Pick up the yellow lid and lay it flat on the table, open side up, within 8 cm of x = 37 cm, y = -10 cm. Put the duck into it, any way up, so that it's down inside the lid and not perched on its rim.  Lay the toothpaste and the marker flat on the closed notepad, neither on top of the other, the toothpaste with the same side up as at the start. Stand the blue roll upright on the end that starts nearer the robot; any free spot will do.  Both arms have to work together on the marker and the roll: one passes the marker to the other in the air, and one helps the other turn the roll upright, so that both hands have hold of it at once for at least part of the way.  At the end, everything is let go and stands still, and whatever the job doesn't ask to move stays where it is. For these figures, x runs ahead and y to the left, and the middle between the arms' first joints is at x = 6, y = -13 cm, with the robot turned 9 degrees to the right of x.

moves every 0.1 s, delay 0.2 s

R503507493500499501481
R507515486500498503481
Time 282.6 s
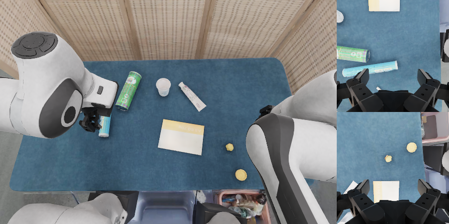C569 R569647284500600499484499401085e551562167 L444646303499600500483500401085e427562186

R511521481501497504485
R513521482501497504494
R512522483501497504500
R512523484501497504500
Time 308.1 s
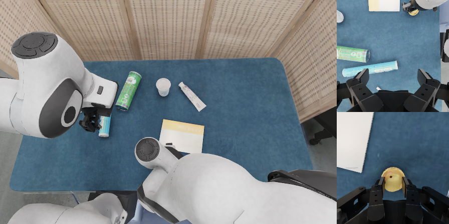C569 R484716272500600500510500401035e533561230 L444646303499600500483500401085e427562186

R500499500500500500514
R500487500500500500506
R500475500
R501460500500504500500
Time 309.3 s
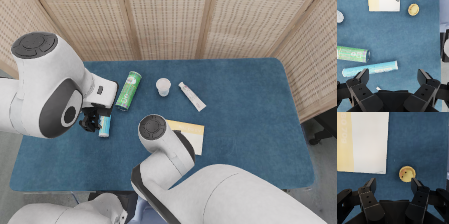C569 R490695284500600500488500401062e544555217 L444646303499600500483500401085e427562186

R513500529500507499500
R512501529500507500500
R514501529500506500500
R514501530500506500500
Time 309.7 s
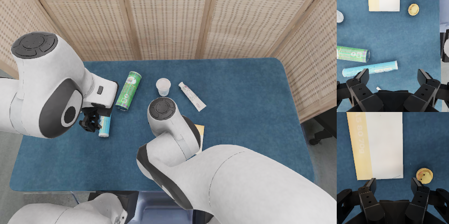C569 R496694296500600500477500403062e544556222 L444646303499600500483500401085e427562186

R513501530499506500500
R513501530499507500500
R513501529500507500500
R513501529500507499500
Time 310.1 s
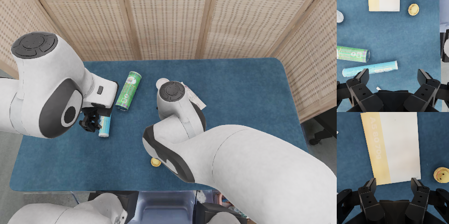C569 R501695308500600500468500405062e544558228 L444646303499600500483500401085e427562186

R514501528500507499500
R514501530500506499500
R515501530500506500500
R513502529500507500500
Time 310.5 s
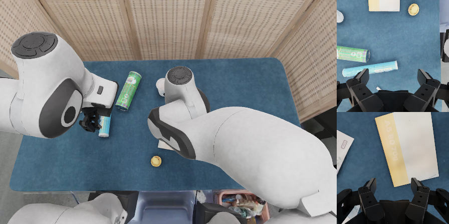C569 R507694320500600500458500409062e543561234 L444646303499600500483500401085e427562186

R513501530500507500500
R513501529500507500500
R514502530499507500500
R514503529499507500500e504512521
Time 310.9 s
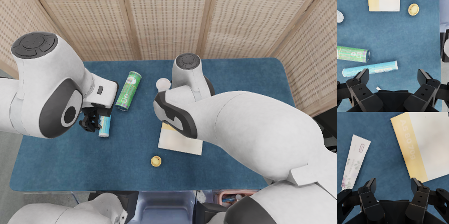C569 R513695333500600500449500414062e543564241 L444646303499600500483500401085e427562186

R513504530500507500500e504513521
R514506529500508500500
R513508528500508499500
R511512528500508499500
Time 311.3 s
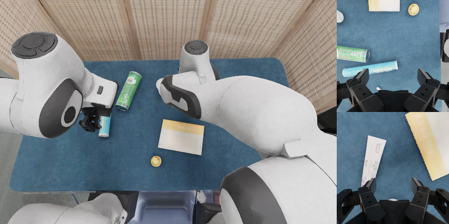C569 R519695345500600500439500420062e543568249 L444646303499600500483500401085e427562186

R511513526500508500500
R508510516499505500500
R505511511500505500500
R503512508500505500500
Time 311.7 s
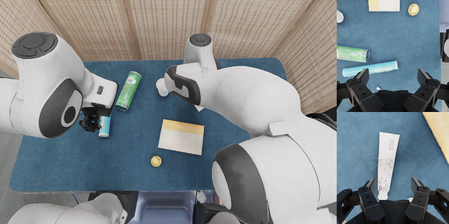C569 R524700355500600500431500428062e543574256 L444646303499600500483500401085e427562186

R504515509500505500500
R504513509500504500500
R502506506
R501505503500502500500
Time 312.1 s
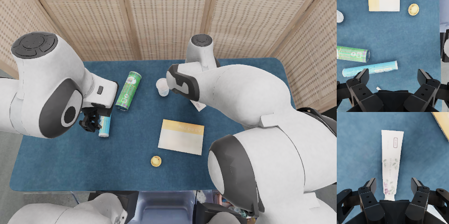C569 R525705358500600499426500433062e542578260 L444646303499600500483500401085e427562186

R501507502
R501509502501502500500
R500509502
R501508501500502500500
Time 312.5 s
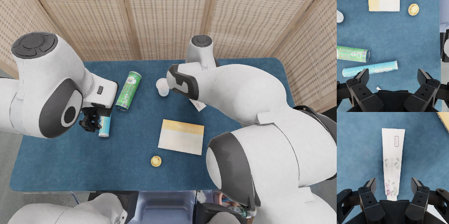C569 R526707359500600499424499435062e542580262 L444646303499600500483500401085e427562186

R501508502
R501505502
R500502502
hold
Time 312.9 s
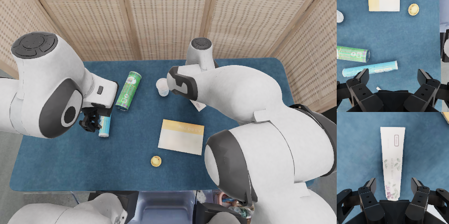C569 R526710359500600499423499436062e542581263 L444646303499600500483500401085e427562186

hold
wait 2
R500510501
R500516501
R500518502
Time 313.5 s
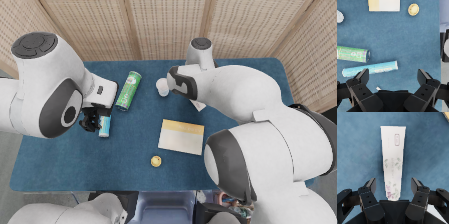C569 R526710359500600499423499436062e542582264 L444646303499600500483500401085e427562186

R500511502
R500506502
R500507501
R500509501
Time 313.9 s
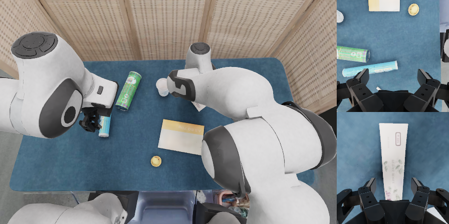C569 R526716360500600499423500437062e541585266 L444646303499600500483500401085e427562186

R500508501
R499507501
R499507501
R500505501
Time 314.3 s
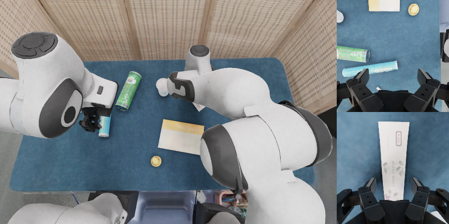C569 R526719360500600499423500437062e541586267 L444646303499600500483500401085e427562186

R500502502
hold
hold
hold
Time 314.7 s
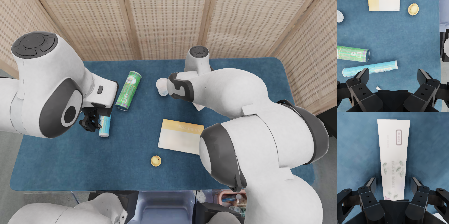C569 R526721360500600500423500437062e541587268 L444646303499600500483500401085e427562186

hold
R500500500500500500460
R500500500500500500460
R500499500500500500460
R500499500500500500460
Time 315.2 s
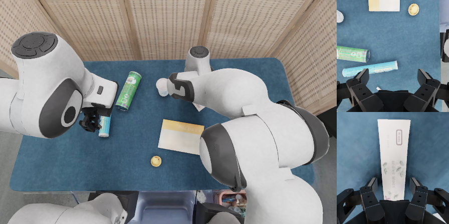C569 R526721360500600500423500437054e541587268 L444646303499600500483500401085e427562186

R500499500500500500460
R500499500500500500466
R500490500500500500466
R500480500500500500466
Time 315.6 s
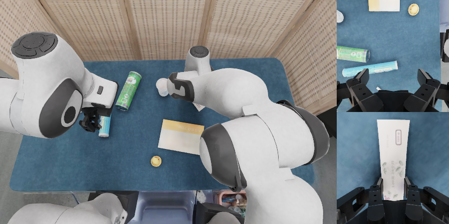C569 R526721360500600500423500437034e541587267 L444646303499600500483500401085e427562186

R500475499
R501479498
R502492499
R501499500
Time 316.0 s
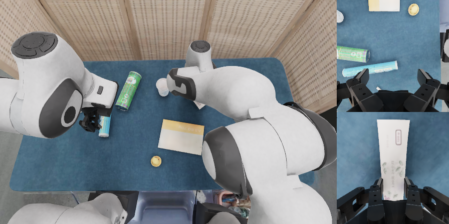C569 R525713360499600500423499436034e541584265 L444646303499600500483500401085e427562186

R501500500
hold
hold
hold
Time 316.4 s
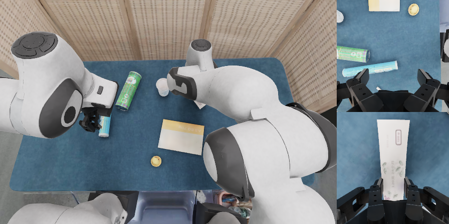C569 R526712360500600499423499437034e542582264 L444646303499600500483500401085e427562186

R499492495500497499490
R497485490500493499490
R494484479500490500490
R493489473500489501490
R492496470500490500490
R492497471501490500490
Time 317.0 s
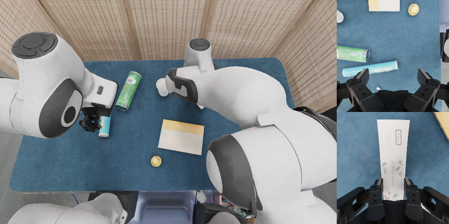C569 R524707355500600499431500428034e542578260 L444646303499600500483500401085e427562186

R491497471501490500490
R492497469500491500490
R492499470500491500490
R491499471500491501490
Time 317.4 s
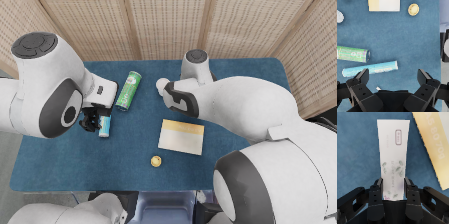C569 R521706342501600500442500418034e543571253 L444646303499600500483500401085e427562186

R492500471500491501490
R492500470500491500490
R491500471501490500490
R491501470501490500490
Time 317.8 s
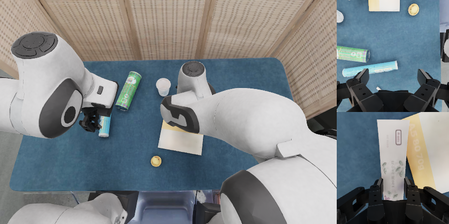C569 R517706330500600499454499411034e543567246 L444646303499600500483500401085e427562186

R492503471500490500490
R493505472500490500490
R495503484500495501490
R497508489501495501490
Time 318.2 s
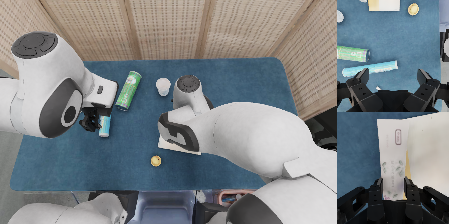C569 R513707317501600499469500405034e543564241 L444646303499600500483500401085e427562186

R498512491500492500490
R497514490500493500490
R498513496500496500490
R500510501
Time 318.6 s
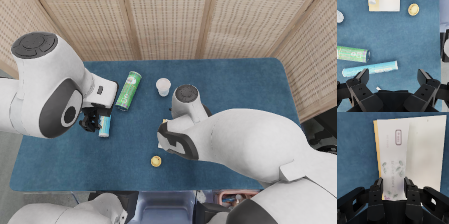C569 R512711312500600499478499402034e543564241 L444646303499600500483500401085e427562186

R501510501
R500509501501499500490
R500507501501498500490
R500506501
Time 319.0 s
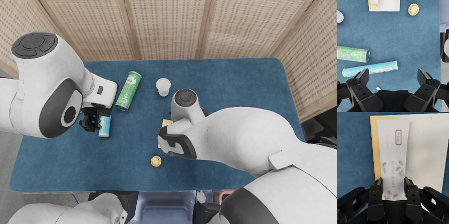C569 R512715311500600500481500402034e542565244 L444646303499600500483500401085e427562186

R500507501
R500507501
R500506500
R500502500
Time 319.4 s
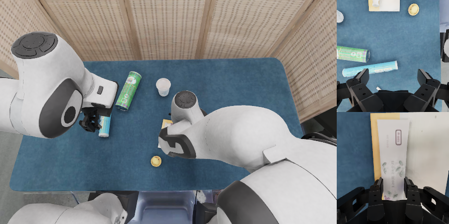C569 R512718311500600500482500402034e541567245 L444646303499600500483500401085e427562186

hold
hold
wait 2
R500499500500500500516 L490503503500498500460
R500499500500500500516 L479506505500496500460
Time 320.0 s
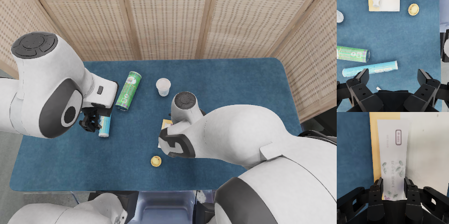C569 R512719311500600500482500402034e541567246 L444646303499600500483500401085e427562186

R500500500499500500516 L470509508500495500460
R500500500499500500510 L470510508500495500464
R500490500 L470509509500495500472
R500481500500499500500 L470509509500495500481
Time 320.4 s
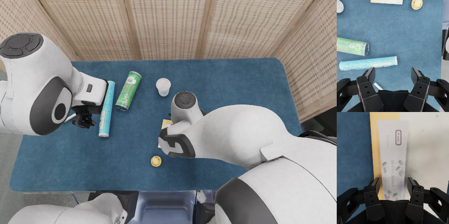C569 R512718311500600500482500402050e541567246 L436648305499600500489500401059e428561188

R500475499502494501500 L470509509500495500490
R500477499503491503500 L470509508500495500500
R501482498504489504500 L469509508500495500500
R501482499505487503500 L469509509500495500500
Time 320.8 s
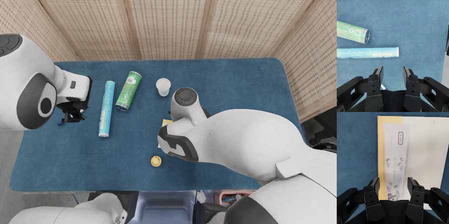C569 R511711312499600502488502401050e543563240 L423652308499600500498500400036e429559192

R499481499505487503500 L470509509500495500500
R499481498504487504500 L470509509500495500500
R501482500504487504500 L470509508500494501500
R501482500505487504500 L470509508500494501500
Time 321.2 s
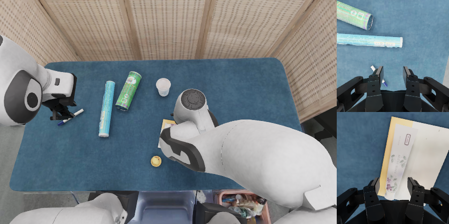C569 R511702312494599508507509401050e546559232 L410656312500600500506500400036e429557199

R498482499505486503500 L470509509500495500500
R498482498505486504500 L469509509500495500500
R499482498505487504500 L469509509500495500500
R499482498505487504500 L471510508500495500500
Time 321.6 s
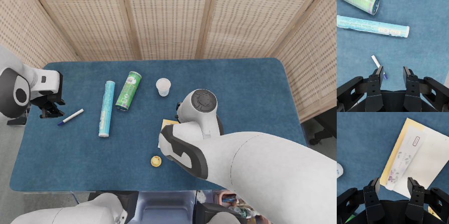C569 R511694312486598514527517405050e548557224 L397660315499600500515500401036e428555206

R498482498505487503500 L471513508500494500500
R496483497504486503500 L472515508500494500500
R496483496504486504500 L474517508500494500500
R496483497504487504500 L476518508500494499500
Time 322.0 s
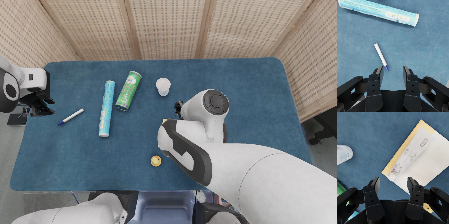C569 R510687312479596518545526414050e549555216 L385665317499600500524500403036e426554216

R496483496505487504500 L477521507500493499500
R495483496505486504500 L479524507500493500500
R495483495505486504500 L482527506500494500500
R495483496505487504500 L485528505500493500500
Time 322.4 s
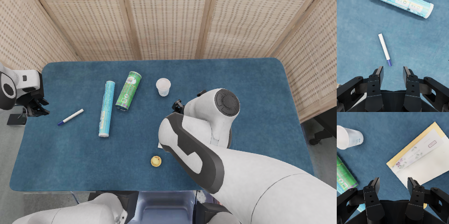C569 R509679311470593519560534427050e551554209 L375673320499600500534500406036e424554227

R494484495505487503500 L487529504500493500500
R493484494504487503500 L489530504500494500500
R493484494504486504500 L493531504500494499500
R493483495505486504500 L494531503500494500500
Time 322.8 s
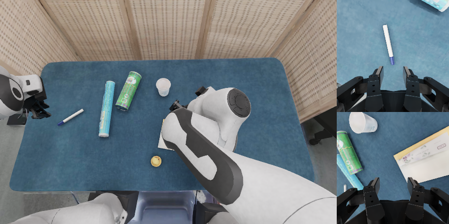C569 R506672309462590519571542444050e554553203 L369685321499600499543500410036e421556239

R493484495505487504500 L496531502501494500500
R492486495504488503500 L499530502501494500500
R495492497502493502500 L500519501500497500500
R497494499502495502500 L500515501500498500500
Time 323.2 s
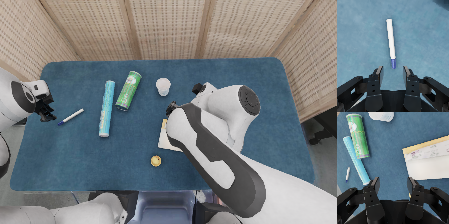C569 R503665306454587517579549463050e557554198 L367698322500600499551500414036e419560250

R496494497502494502500 L499513501501497499500
R496492497502495502500 L499518500500497500500
R498494498501496501500 L500516501
R499498499 L501507503
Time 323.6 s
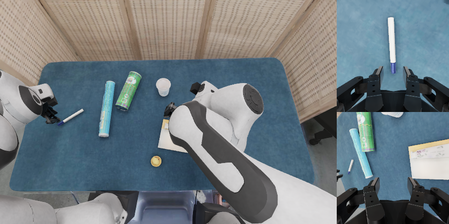C569 R502662305450585515580552471050e558554196 L367705322500600499555499417036e418562255

R499499500500498501500 L500505502501498499500
R499498500501498501500 L499506500
R498498500501498501500 L499509500
R498497499501498500500 L500508502500499500500
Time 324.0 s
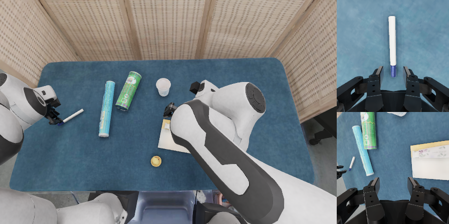C569 R501661305449585514581553475050e559554195 L367709322500600499557499418036e418564259

R498497499501498501500 L500508502
R499497499 L499508501500498500500
L500505500
hold
